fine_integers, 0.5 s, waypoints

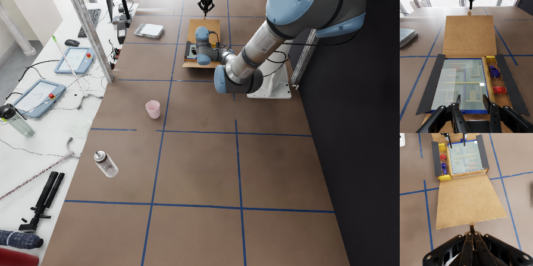R 390 -577 133, 6 11 -99, 99 -17 4, 0. L 402 -221 41, -1 -54 -84, -100 2 0, 60. Camera 372 1111 1020, 2 -57 -82, -100 -3 -1
38974,-57701,13285,-23622,-19993,-1763,0,40203,-22101,4085,18791,-19189,5531,6024

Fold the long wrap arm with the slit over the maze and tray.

39717,-60782,14208,-21911,-21494,-1117,0,39888,-22083,3792,18806,-19237,5416,5969
